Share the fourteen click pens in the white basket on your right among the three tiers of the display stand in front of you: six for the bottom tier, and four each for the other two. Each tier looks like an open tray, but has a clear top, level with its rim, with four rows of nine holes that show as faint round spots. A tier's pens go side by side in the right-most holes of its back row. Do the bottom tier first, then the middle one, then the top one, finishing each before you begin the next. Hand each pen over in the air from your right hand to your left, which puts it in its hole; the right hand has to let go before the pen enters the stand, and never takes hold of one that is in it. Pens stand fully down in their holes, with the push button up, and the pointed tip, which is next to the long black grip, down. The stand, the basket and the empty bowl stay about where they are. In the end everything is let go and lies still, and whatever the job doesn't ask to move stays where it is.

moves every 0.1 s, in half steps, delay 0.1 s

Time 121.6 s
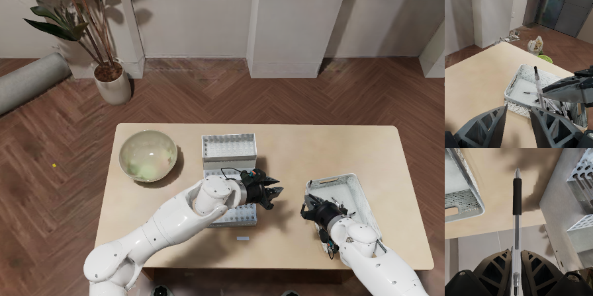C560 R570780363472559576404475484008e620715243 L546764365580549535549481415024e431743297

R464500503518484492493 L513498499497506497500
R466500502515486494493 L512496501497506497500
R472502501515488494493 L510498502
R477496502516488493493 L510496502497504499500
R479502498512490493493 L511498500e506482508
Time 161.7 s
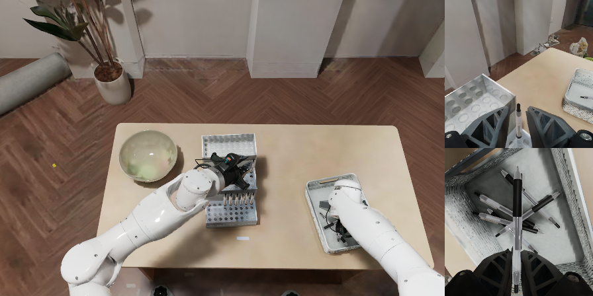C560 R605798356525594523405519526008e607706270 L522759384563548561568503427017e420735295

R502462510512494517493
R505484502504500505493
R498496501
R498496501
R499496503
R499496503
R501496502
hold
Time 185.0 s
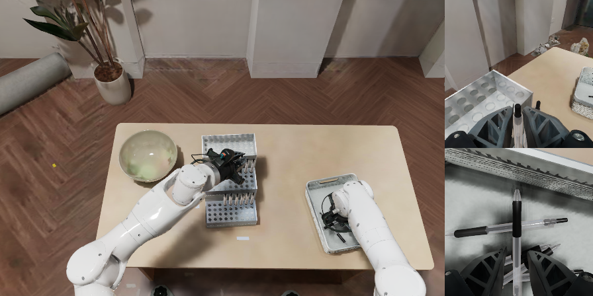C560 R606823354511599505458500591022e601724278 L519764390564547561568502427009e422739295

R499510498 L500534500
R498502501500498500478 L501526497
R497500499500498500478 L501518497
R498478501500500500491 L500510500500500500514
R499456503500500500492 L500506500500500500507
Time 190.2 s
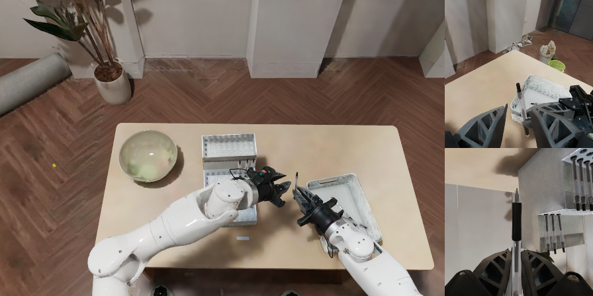C560 R560777369448525582415494448009e619723248 L551756366574549545558487419024e434738300

R492492501516494502492 L504502500498500501500
R492494501516494502492 L506502499497502499500
R489496500516492502492 L510500498
R496502500509496500492 L506500499
R497508499 L504498498
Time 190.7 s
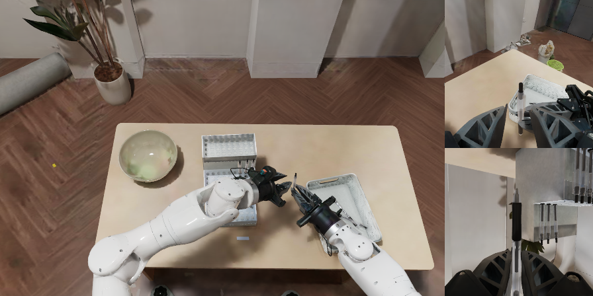C560 R558775369443513581418500443009e618725250 L551757366575549544557486419024e434737300

R500504500 L503498501
hold
hold
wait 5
L517510508
L531518517
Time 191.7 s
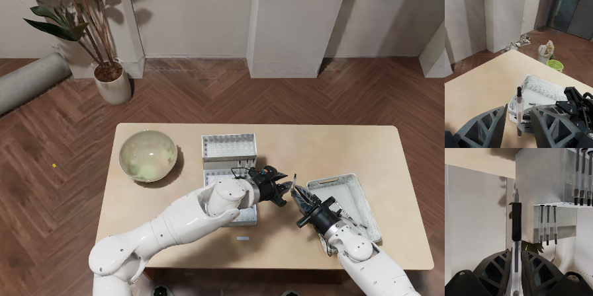C560 R558775369443513581418500443009e618725250 L552757366575549544557486419024e436737300

L534522518
L530518518499500498500
L524514514
L518514512
L507506506500500500476
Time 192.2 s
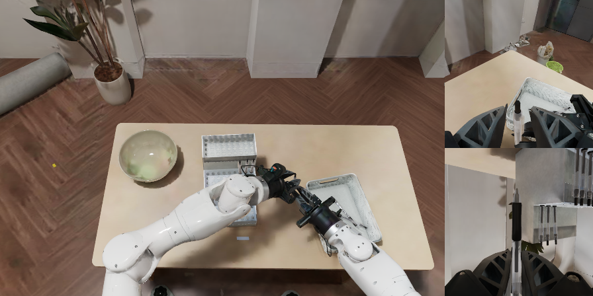C560 R558775369443513581418500443009e618725250 L560761370576548544556485419024e443737302

L500502500500500500476
L497498499500500500489
L498498501500500500491
R502500499500500500514 L498500501500500500491
R501500497500500500513 L498500501500500500491
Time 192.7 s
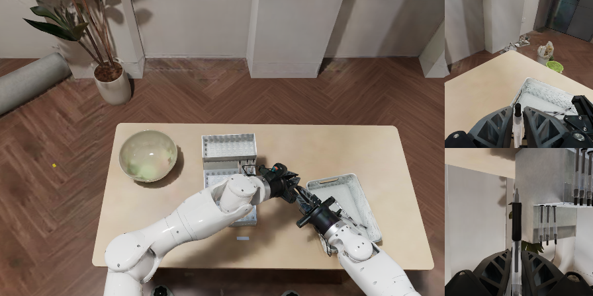C560 R558775369443513581418500443010e618725250 L560762370576548544556485419010e444737302

R510498487500500500511
R517496475
R539504463491500495500 L479498507501498502491
R552512455483500490500 L458494514
R553506466487502490500 L459494516503498501491
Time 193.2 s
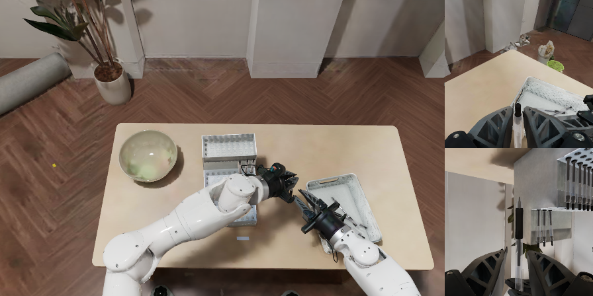C560 R563777363443519580419499442021e619723245 L558762371575549544557486419010e442737301

R551510473489502490500 L455492518
R556524473484502489500 L448490516503498501491
R564526472484502489500 L435490522503496503491e460504489
R543514483490502493500 L461492511e476506491
R545518487490502493500 L463496510500498500491
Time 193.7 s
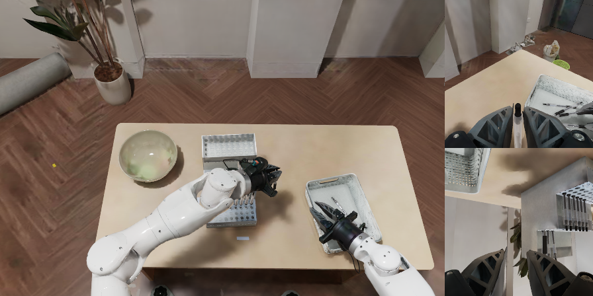C560 R576782356446534577418499443021e621720236 L545759375574549547558489420010e433736300

R551530482484500489500 L453496512503498501491
R558530483486502489500 L446494517
R554528485484502488500 L448492516503496501491
R556536482478502484500 L444490518
R553530487478502484500 L445490520503496503491
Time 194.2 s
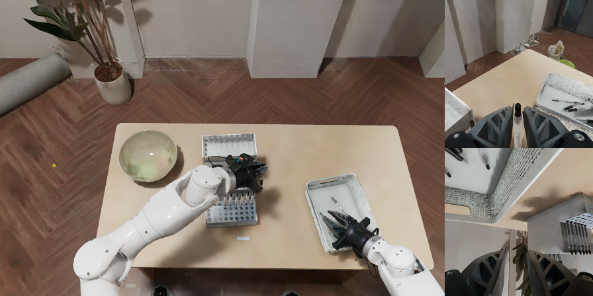C560 R588791350450551570418498443021e622719234 L533758378573549549560490421010e426736298

R546524491478500484500 L451492517503496503491
R537520495479500483500 L462492512503496503491
R530518498480500485500 L463494516503496503491
R522516499478500486500 L471496513505496502491
R519514503478500484500 L473498512505496502491
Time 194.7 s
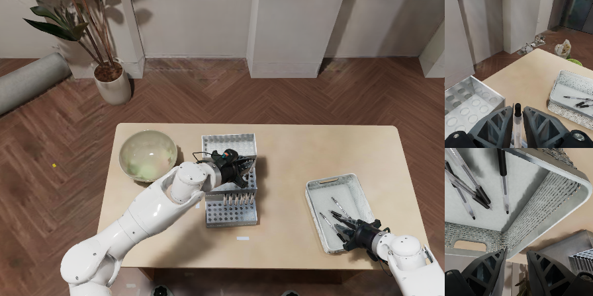C560 R599800346460572557417498444021e621718236 L523756382570549552563494422010e420734296

R512510503479498483500 L478500510
R511508504479500483500 L481502511501496502491
R509506505478500484540 L483502512503496503491
R505504507478498484540 L485502511503496503491
R503506507478498484535e488508542 L487502510503496503491
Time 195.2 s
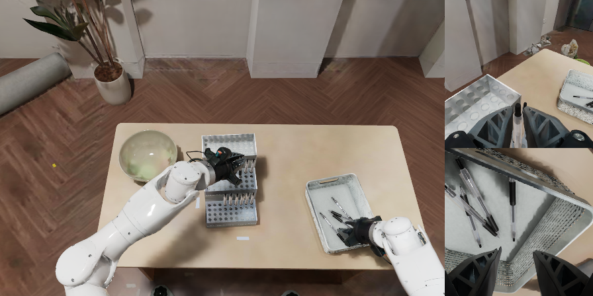C560 R603804345473588538417499445044e620718244 L518756385567549556565497424010e418733295

R502508505478500484516e487508545 L487502510
R496508502488500492506 L493502505
R496508502488498492500 L492502508503496501491
R504510500481500487500 L491504510503496503491
R498504505487500490500 L494506507
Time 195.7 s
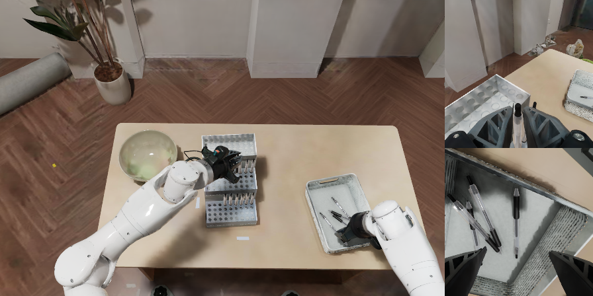C560 R605807344485596522416499445069e617719253 L515756387565548559567500426010e417733294

R497504508487498490500 L495508509501498502491
R503512501481500487500 L497506512503496503491
R494506507487498490500 L500504509
R494500507
hold
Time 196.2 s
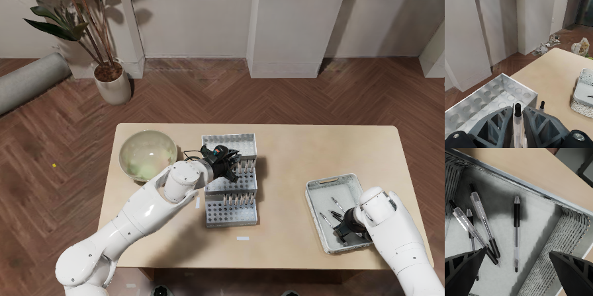C560 R605809345493599510417500445069e613719262 L514757389563548561568502427010e417733295

hold
hold
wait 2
R498528505500500500460 L500506500
R495558509500500500460 L501512502499500498491
R491570504498500501466 L500520500
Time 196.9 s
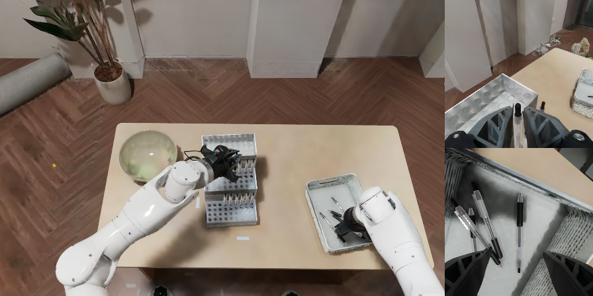C560 R605812346494599510417500445047e612720264 L515758389563548561568502427010e418734295

R490564502498500501485 L499524498
R493548503500500500495 L501524497
R494536501 L500526500
R496526500 L502532499
R496522500 L501536497
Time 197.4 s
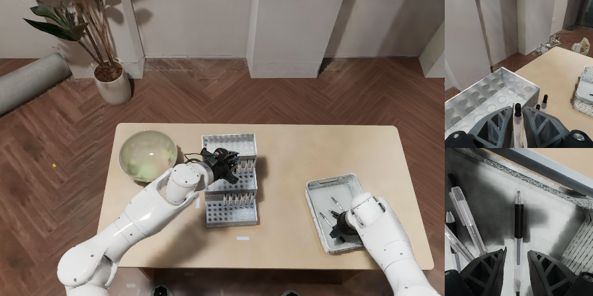C560 R604824347494599510417501445023e609725267 L515762390563548561569502427010e418735294

R496514502e494496511 L501536497
R496508502e495490509 L499536498
R501500502500500500478 L499526498
R500498500500500500478 L499520498
R498480501500500500490 L502510499498500501514
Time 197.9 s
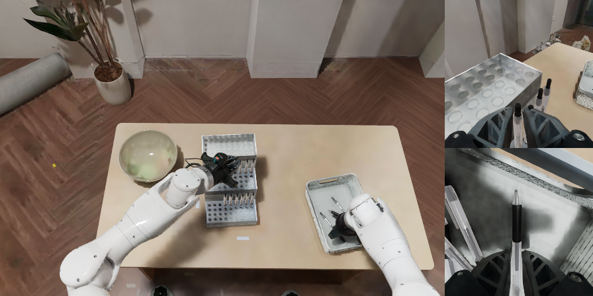C560 R604826347494599510416500445009e609724269 L514769390563548561569502427010e418738294

R498464501500500500493 L502508499498500501507
R502444505501500502493 L494496492500500500505
R503432507501500502493 L485484485
R504424514 L479476481
R500422515 L479470483
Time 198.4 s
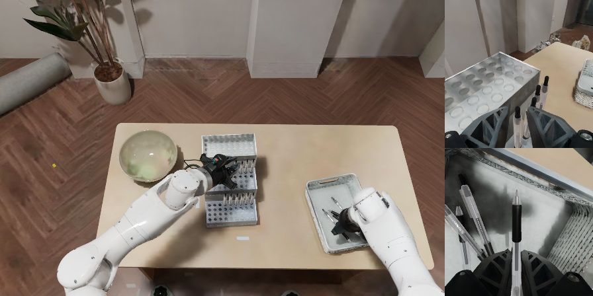C560 R604815348493599509416499445008e610719267 L513768388563548561568502427017e416737293

R499432513 L482472484
R496426521513502490493e512460482 L479462483
R492416526523504479493e519460468 L476454480
R486432522521502482493 L484466489e487502490
R487464515513500490493 L494486496e498508495
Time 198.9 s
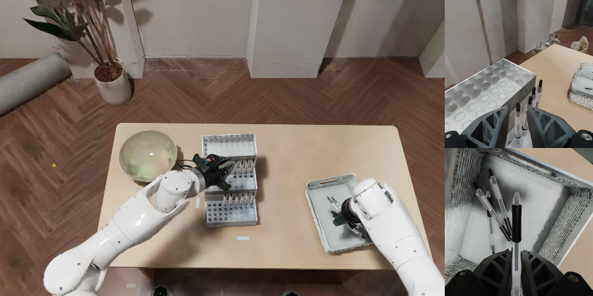C560 R603798352502598518416512447008e612711264 L508760384563548561569502427017e411735290

R497482508509500492493 L500502496
R495482509508500494493 L503502497
R493486505508500494493
R494486507508500492493
R493488505505500496493
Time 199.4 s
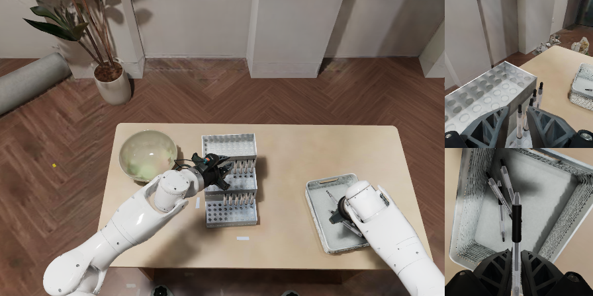C560 R602793354510596527417523449008e613707262 L508759384563548561569502427017e411736289

R495492504
hold
hold
hold
R488494503510498509493 L523488488497502497507
R479488507520498515493 L545474474494504496507
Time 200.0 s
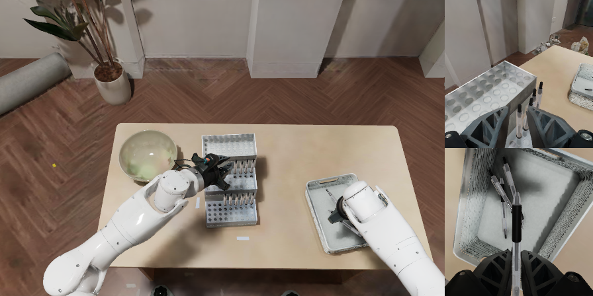C560 R600792355510595530417524450008e613706261 L508759383563548560569501427018e411736290

R478486505521498519493 L562466468496504495505
R479488503518498516493 L565464474498504496500
R484490503515498513493e511496471 L559470476
R475486507518496516493e509496472 L558472479498504496500
R471474513522496516493 L564472476496504495500
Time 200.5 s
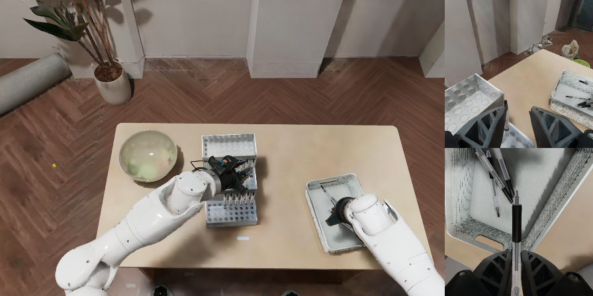C560 R594789357496589545415521451008e617708253 L523753376567549556566496425024e418737293

R478480510515498513493 L544480485
R473484508515498513493 L540482491498502496500
R461476515521496519493 L544486491497502497500
R455476511523496523493 L549484487494504496500e530484518
R457476512522496521493 L542486492496504495500e524480516
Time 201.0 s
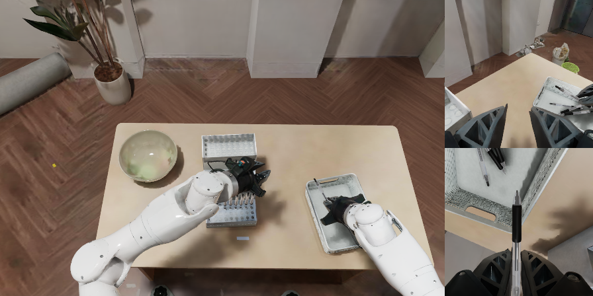C560 R586783361482578560414517451008e619710247 L536749371570549552564491423024e425737297

R455478513522496521493 L534490498497502497500
R455478513520496522493 L531494495495502498500
R455480511520494522493 L525494498495502498500
R455476513522494521493 L522494499496502495500
R457478510520494522493 L520494500496504495500
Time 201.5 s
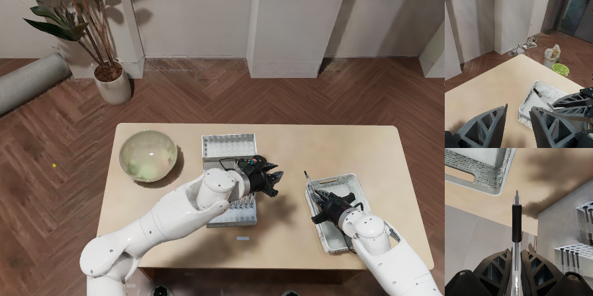C560 R573776365465559573414511450008e620712244 L544747370573549548561485422024e431734300

R457480510520494522493 L517494499494504496500e508480508
R474490505512496512493 L508496503e501478506
R478494505509496511493 L506496504500500500500
R474484509515496515493 L508498503497500499500
R478490505512496512493 L509498500497502497500
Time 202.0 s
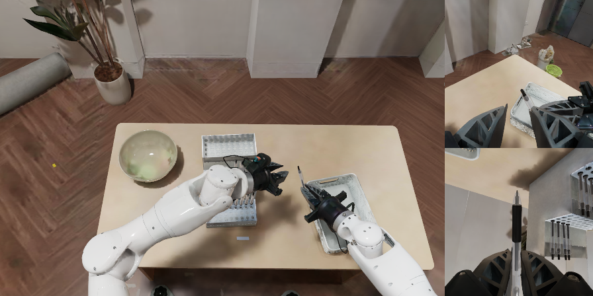C560 R565770368454540579415506447008e620714245 L548746369575549544559480421024e433732301

R484494503509496511493 L507498501
R486490504512496512493 L506498504497500499500
R490494502509496511493 L507498501497502497500e502484505
R492498501506498508493 L505496502e500482504
R495494502508498509493 L502500505498500501500
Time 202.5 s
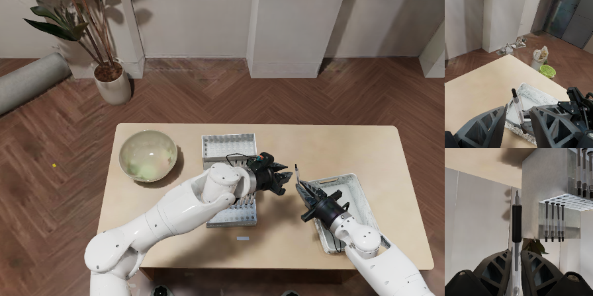C560 R561767369448527581417503445008e619715247 L550746368578548540556476421024e434731302

R494490501512496512493 L504500505
R496492502513496514493 L509500500497502499500
R498498501508498508493 L505500502
R500504500
hold
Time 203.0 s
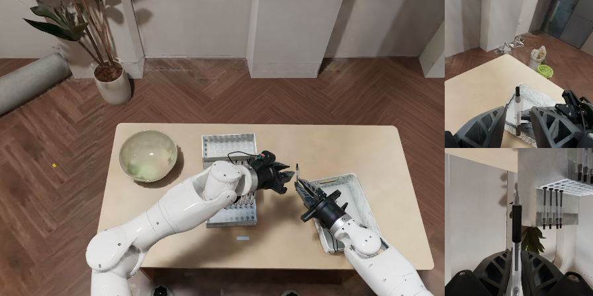C560 R560764369444515581418500443008e619716249 L552746368579548539555474421024e436730302

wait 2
L515508509
L531518515499500498500
L536520517
L530520518
L524516514
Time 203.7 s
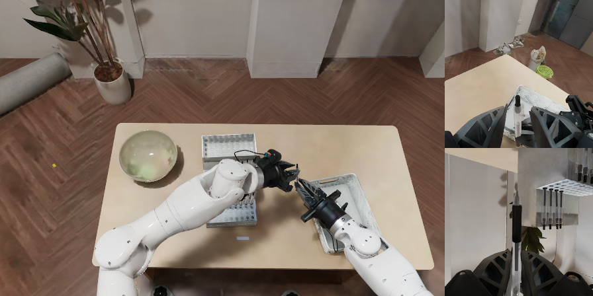C560 R560764369444515581418500443008e619716249 L557749371579548538555473421024e440730303

L520510511
L509504505502500499476
L501500502502500499476
L496500502500500500489
L498500501500500500491
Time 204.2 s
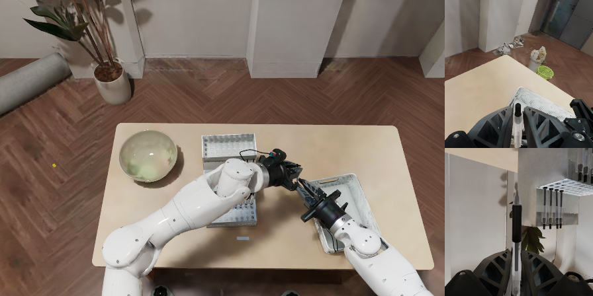C560 R560764369444515581418500443008e619716249 L560750373579548539555474421010e444730304

R501500497500500500514 L498500501500500500491
R501500497500500500514 L498500501500500500491
R509498485500500500511
R517496475
R539506465493500494500 L487494515503498501491
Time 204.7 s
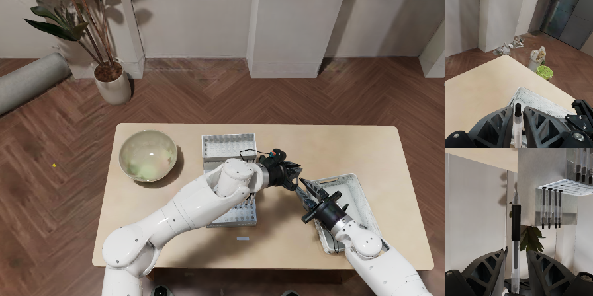C560 R560764368443515581418501443021e619716247 L560750373579548538555473420010e444730304

R555518461488500488500 L475488527
R555512467491502489500 L472486530503496501491
R554518474491502489500 L470482535503496503491
R557528475488502488500 L466478537503498503491
R566532475488502488500 L458474545505496502491
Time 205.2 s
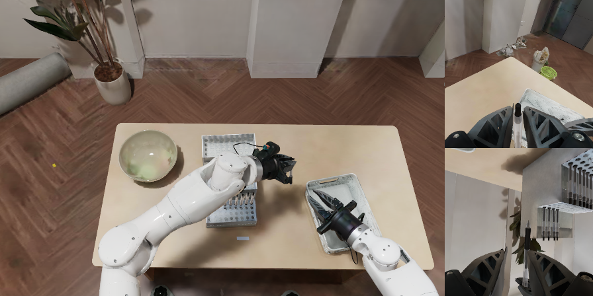C560 R572769359445528579419503442021e621716236 L555747378578548540556476421010e442727304

R546520484494502492500 L470484531
R546526486494502492500 L473486527
R553536481489500490500 L470482531503498503491
R566542482487502486500 L461476541503496503491
R543526490493502490500 L476482526
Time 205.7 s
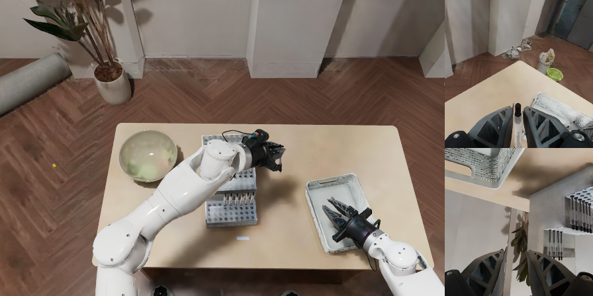C560 R585777355449540576419506442021e622717232 L547743386577548543557479421010e441723304

R541528489492502491500 L476486526503496503491
R550540485488500488500 L475486527503498503491
R561542484488500488500 L470482531505498502491
R558544483485500485500 L467482534505496502491
R556548484481500482500 L469482533505496502491
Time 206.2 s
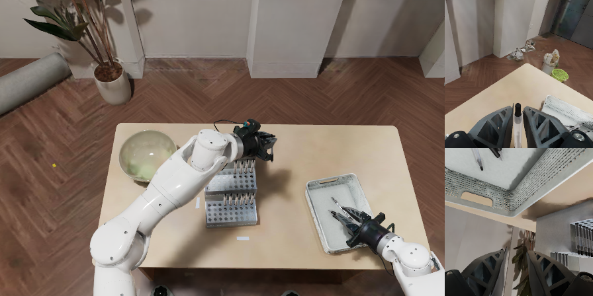C560 R598785351454552572420510441021e622717232 L540739393575548545559482421010e440719305

R537530490488500488500 L478486525
R533526494490500487500 L481488521503496503491
R537536490484498483500 L478488525504496505491
R538536492480498480500 L479486527506496504491
R533530494480498480500 L482488523506496504491
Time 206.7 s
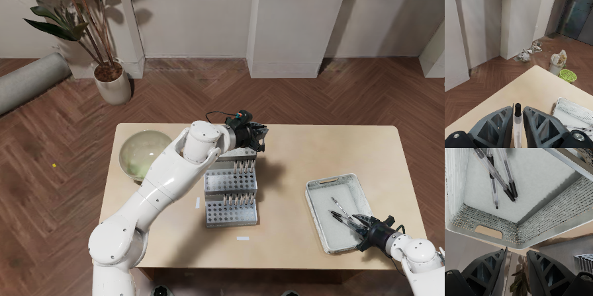C560 R609795348462567563422513439021e622716235 L534736400572548549562486423010e440716305

R523524497480496480500 L487492519506498504491
R521522497480496480500 L490492517506498504491
R517518499481496482500e495504524 L492494517504496505491
R514518498481496482500e496506526 L494494516504498505491
R508524494479496483540 L493496514506498504491
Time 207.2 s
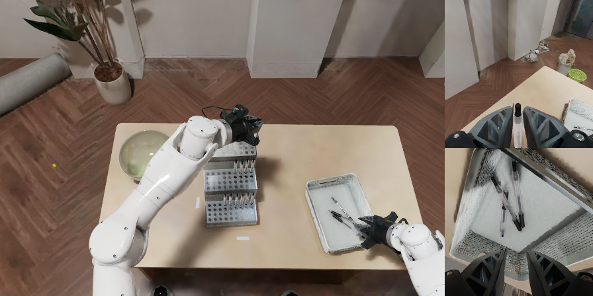C560 R615801347474583549426516434021e621715242 L530734404569549553564492424010e441714305

R508522494479496481540 L493496514505496502491
R507510501481496482535 L494498511506496504491
R505510502481496482516 L495498513506496504491
R502506504489496490506 L499498507
R501506502489496490500 L501500506503498503491
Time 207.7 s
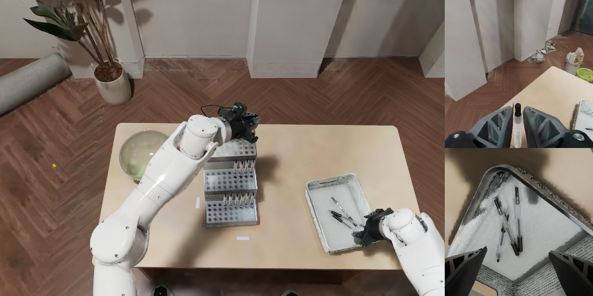C560 R617805346487593533431515430069e618714250 L528734407566548557567497426010e442713305

R508512499483496486500 L499500512
R501506502487496490500 L500498509
R502508504487496490500 L500500509503498503491
R506514499483498486500 L500502511506498504491
R499508503488498488500 L503502507
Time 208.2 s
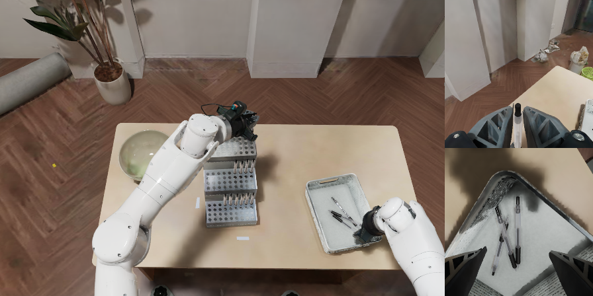C560 R619808346495598521434513426069e616713257 L527734410564548560568501427010e443713305

R496502502496498495500
hold
hold
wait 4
R499518503500500500460 L499506498498498501491
R498538505500500500460 L501512497
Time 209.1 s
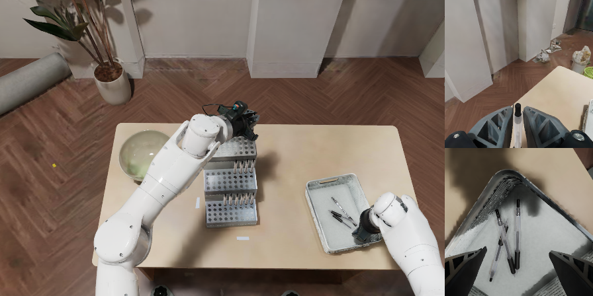C560 R619809346499598518435513425063e614713261 L528734410563548561568502427010e444713305

R495552502498500501462 L503518497
R493552503498500501481 L500520500
R495546504498500501492 L498522501
R495540504 L498526501
R497532503 L498532501
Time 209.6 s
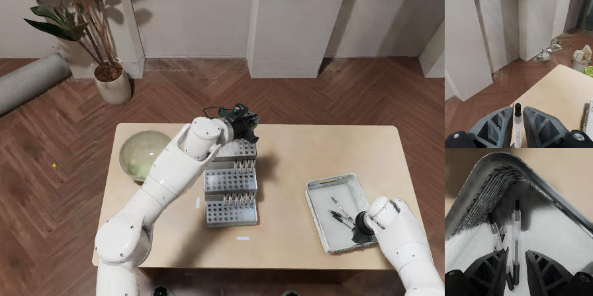C560 R619819348499599517435512425018e611717265 L528738410563548561568502427010e444714305

R496526502 L496536500
R496520502 L496538500
R495520504 L498538501
R495516504 L498528501
R496514502 L498518501
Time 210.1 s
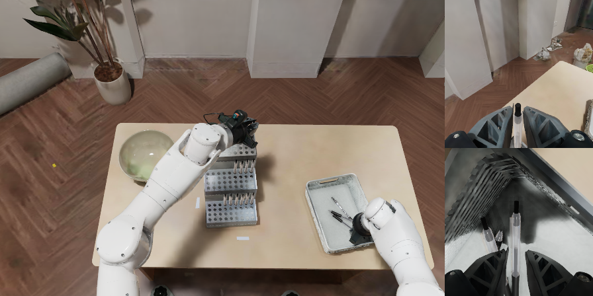C560 R618825348499599517435512425018e610720268 L528745410563549561568502427010e444718305

R498508501 L498510501497500499514
R498504501 L500508500497500499507
R496500502500502500482 L492498492
R496498502500502500482 L487486486
R495480502501500502492 L477470482
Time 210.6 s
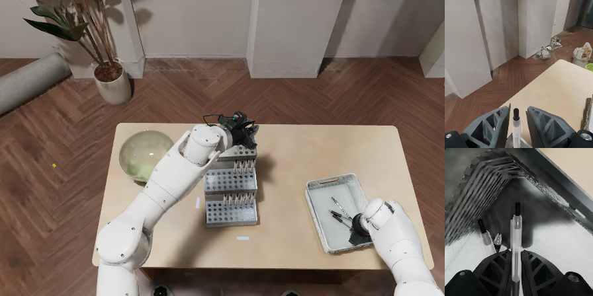C560 R619826348499599517435512425008e609720268 L527746410563549560568501427017e442718305

R495460504501500502492 L472460477
R498438505502500499492 L472452477
R497426508 L475450478
R491420510 L485466487
R488422512 L494486496
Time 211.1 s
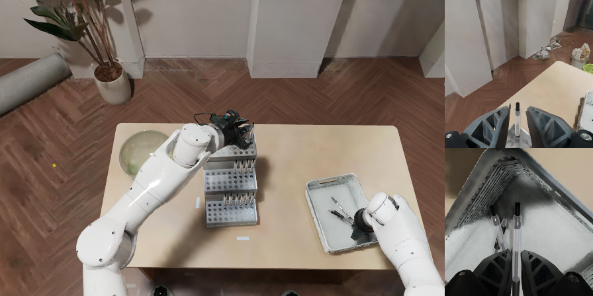C560 R617814349499599516435512425008e611715266 L522737404563549560568501427017e434716304

R485428511
R479436511506502493492
R475446513510504489492
R472456510510500489493
R479464507508500492492
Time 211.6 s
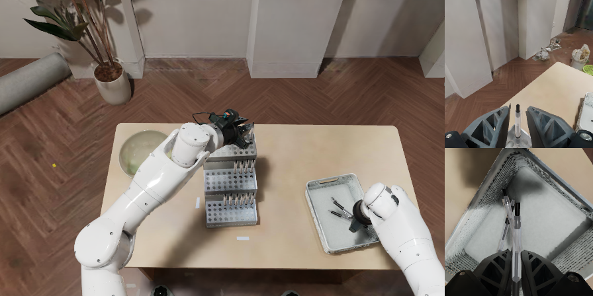C560 R612799351504598520435518426008e613710262 L521736404563549560568501427017e433716303

R484476507507500495492
R488482507506502493493
R486486504505502491493
R485486505506502493492
R486488504507502495492
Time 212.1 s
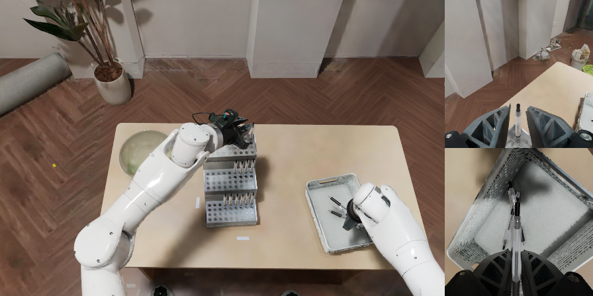C560 R609794353511596525436526428008e614708260 L521736404563549560569501427017e433716303

R486490504507500495492
R486492502506500493492
R487492501504502494493
R491496500
hold
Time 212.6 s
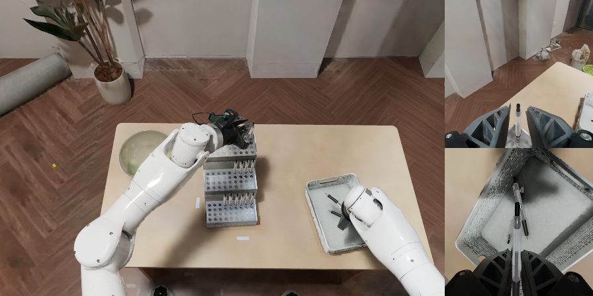C560 R606791354517594530436533430008e614708259 L521736404563549560569501427017e433716303

hold
hold
R499500498508544514493 L511500484500498500508
R500500500517588528493 L519500468497498499508
R507498497519614533493 L533502451496500495505
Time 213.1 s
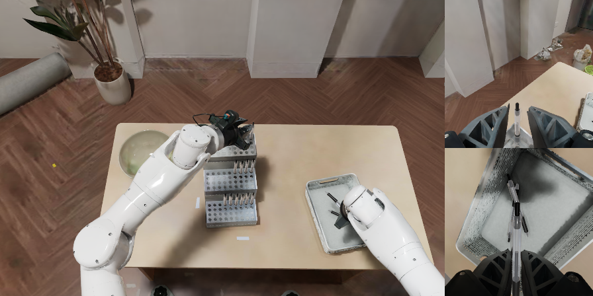C560 R605792354515594531426531440008e614708259 L522736402562549561570500428021e432717303

R510496493520636539493e497488503 L536504447498498495500
R516502482518656547493 L543508439497498497500
R519508470514674553493 L544510437497498497500
R524514455505650546493 L531506460
R525522439500662550493 L529508466498500496500
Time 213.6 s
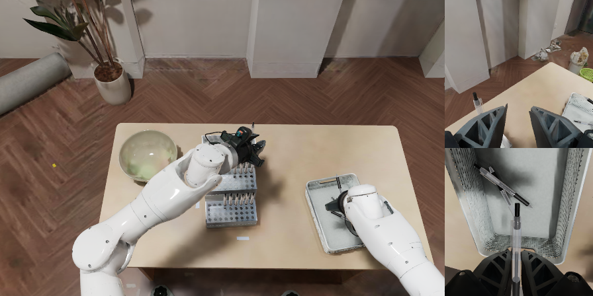C560 R603789361513590541401516496008e614707260 L531737389562549561571496430024e430722302

R520524437501668556493 L531506462498498496500
R512522442503666557493 L543510453497500497500
R505520452507654556493 L541510458496498495500
R501512471513636549492 L536508462496498495500
R502508486516622541493 L533510466497498497500e510504502
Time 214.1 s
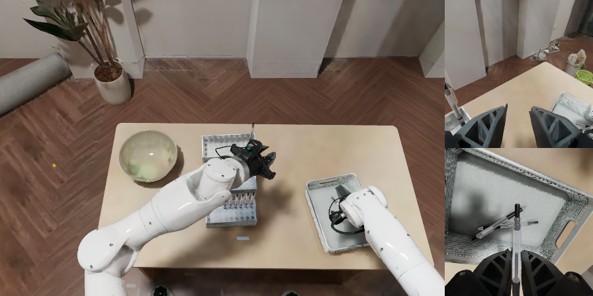C560 R605791355517593532460477589008e614709260 L538739380562549562573493433024e432726302

R490496498513570536493 L531508471498498496500e510502502
R477488508514522533493 L528508475498500496500
R473478512515510535493 L525508478496498495500
R468474512515510535493 L522508480
R461470515513510534493 L522506481498498496500
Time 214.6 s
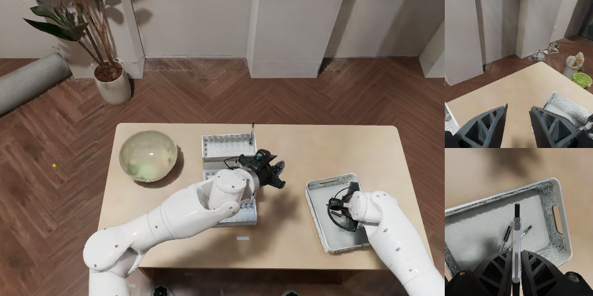C560 R599788356499593538514463592008e616712256 L544742374561549562575488435024e434728303

R454468516511510535493 L521506482498498495500
R452464521512510536493 L519506483496498495500
R452466521510508537493 L516504486497498497500
R452468519507508536493 L517502488497498497500
R452468519507508536493e501518497 L515504489496496495500
